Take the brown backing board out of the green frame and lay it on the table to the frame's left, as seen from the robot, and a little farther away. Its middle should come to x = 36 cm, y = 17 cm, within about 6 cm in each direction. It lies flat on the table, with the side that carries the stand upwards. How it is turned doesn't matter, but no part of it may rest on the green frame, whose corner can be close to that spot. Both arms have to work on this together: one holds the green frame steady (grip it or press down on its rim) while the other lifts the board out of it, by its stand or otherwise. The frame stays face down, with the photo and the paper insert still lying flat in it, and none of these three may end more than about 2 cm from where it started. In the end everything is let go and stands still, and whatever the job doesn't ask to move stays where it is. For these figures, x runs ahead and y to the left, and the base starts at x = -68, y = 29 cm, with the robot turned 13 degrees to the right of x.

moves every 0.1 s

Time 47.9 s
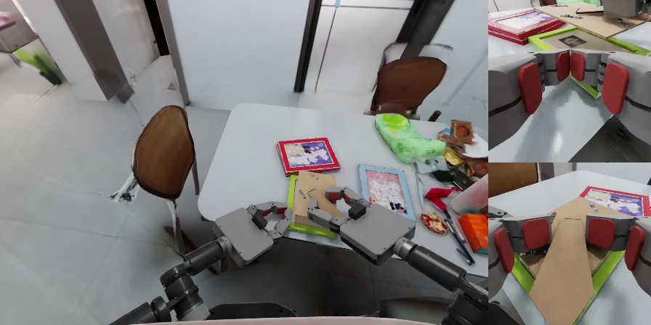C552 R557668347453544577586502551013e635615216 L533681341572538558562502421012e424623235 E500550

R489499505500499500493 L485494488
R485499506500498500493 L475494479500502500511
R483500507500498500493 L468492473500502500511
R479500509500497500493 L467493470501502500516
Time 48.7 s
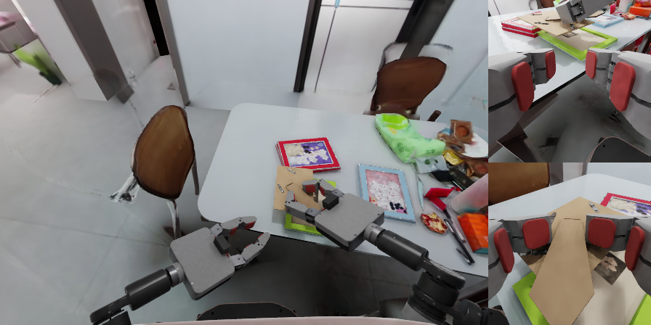C552 R538669354448544573582502558013e629621231 L507674319575538555558503419055e389626219 E500550

R466500516500496500493 L465493471500502500518
R464500516501496500493 L465493471499502500517
R464501516501497500493 L465493472500502500517
R464500516500496500493 L470494476500501500518
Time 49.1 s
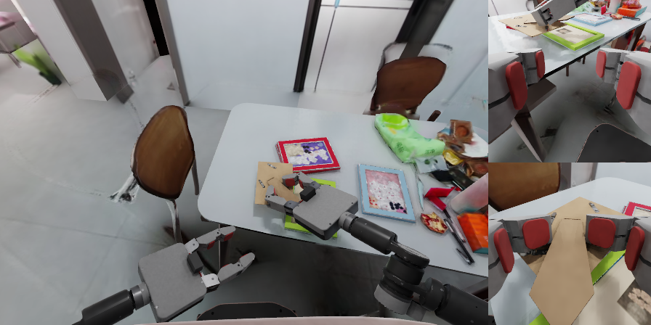C552 R522670360443544570578502562013e621623243 L493670307576538552556502417084e374620210 E500550

R464500515500496500493 L475496479500501500516
R465500516501496500493 L482496485500501500519
R464501515500496500493 L487498490500500501515
R465500516500496500493 L494499495
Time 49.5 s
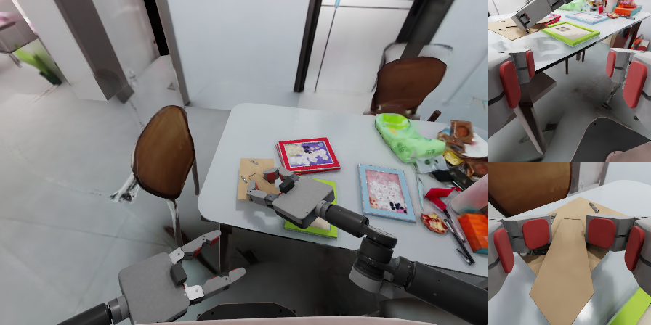C552 R507671367440544566574502567013e611623254 L486669301577538552556502417106e367615204 E500550

R464500516500496500493 L499500498
R466506515500497500493
R467511514501497500493
R475517510
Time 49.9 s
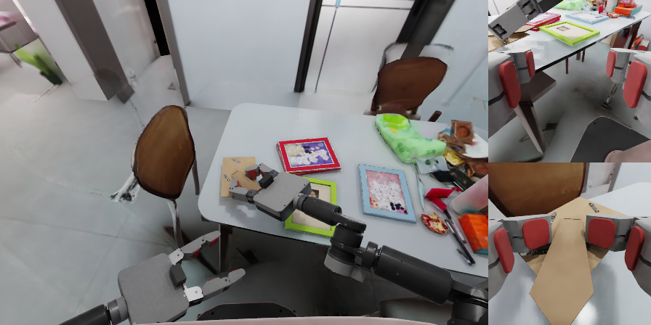C551 R492675372436544563571502571013e598621261 L486669301576538552556502417106e367615204 E500550

R483522507
R488521505
R490517503
R493513502
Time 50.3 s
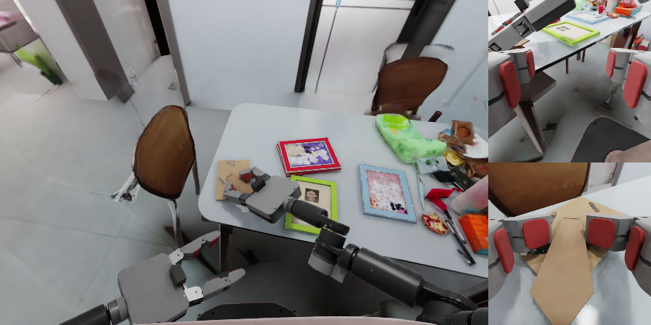C551 R488683373436544563571501571013e585621259 L486669301577538552556502417106e367615204 E500550

R495509502
R497506502
R499505501
R500504500
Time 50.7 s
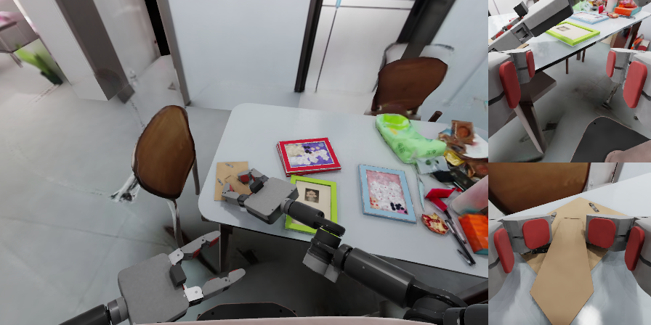C551 R486686374436544563571502571013e580619260 L486669301577538552556502417106e367615204 E500550

R500503500
hold
hold
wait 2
R501500499500500500514
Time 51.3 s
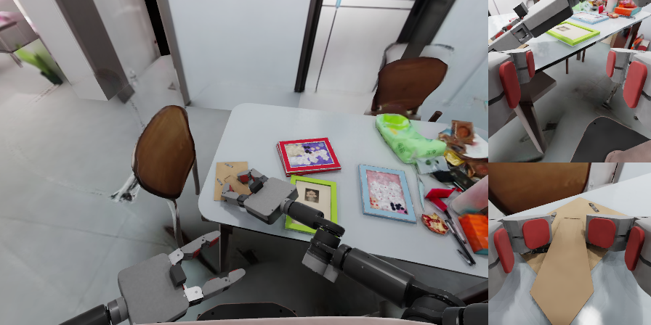C551 R486686374436543563571502571013e580619259 L486669301577538552556502417106e367615204 E500550

R502500497500500500505
R504500496500500500518
R505499495500500500512
R505499494500500500518
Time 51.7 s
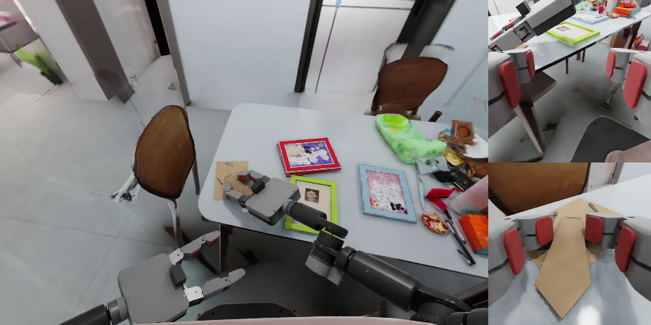C551 R487685373436543563571502571032e583620258 L486669301577538552556502417106e367615204 E500550

R505499495500500500515
R505499495499500501517
R505499495499500501514
R504500497500500500516
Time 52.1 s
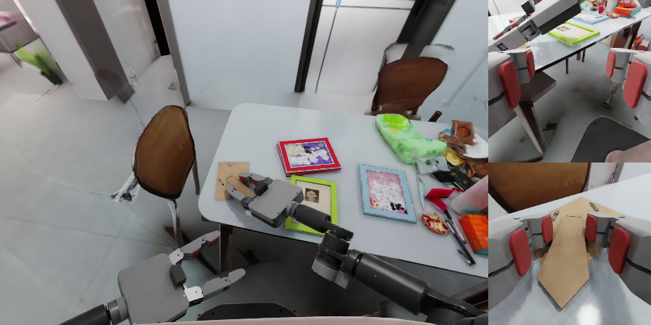C551 R490684371435543563570502571055e587622257 L486669301577538552556502417106e367615204 E500550

R502499498500500500516
R501497499500500500512
R500497500500500500508
R501489499500500500514
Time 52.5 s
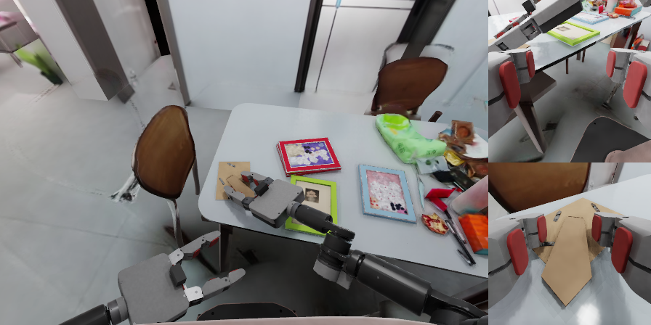C551 R490683370436544563570502571076e590622257 L486669301577538552556502417106e367615204 E500550

R503481497500500500514
R509473490500500500515
R516467483500500500511
R514473484500500500515
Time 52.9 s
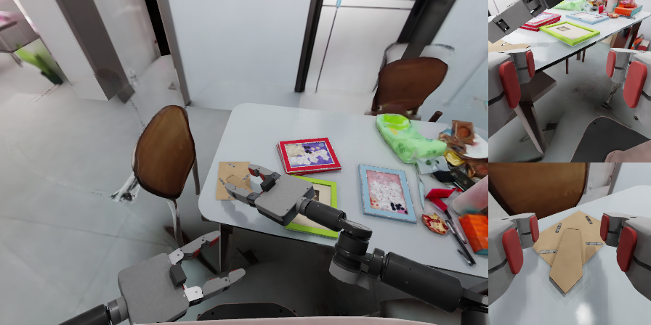C551 R495670366436543564571502570099e604622259 L486669301577538552555502417106e367615204 E500550

R511482488500500500511e526496503
R504490494e514497503
R502499498
hold
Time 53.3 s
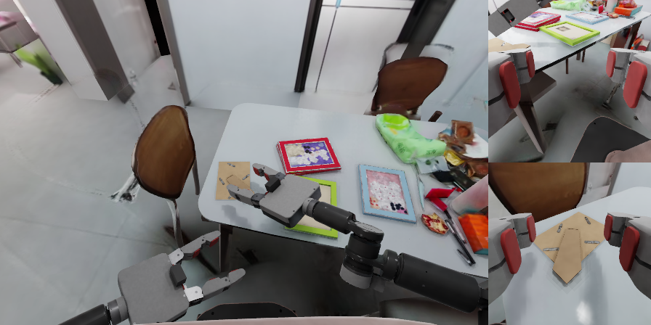C551 R497667364436544563571502570106e610622259 L486669301577538552555502417106e367615204 E500550

hold
hold
hold
hold
